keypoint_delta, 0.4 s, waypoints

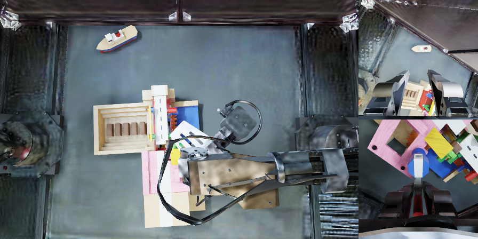R 60 498 -8, 17 97 16, -71 1 70, 13. L -358 304 199, 25 86 44, 82 -43 38, 32. Camera 699, 0 99 12, 100 0 0

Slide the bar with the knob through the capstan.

R496500494495500504502500497 L500500500504498502496502498
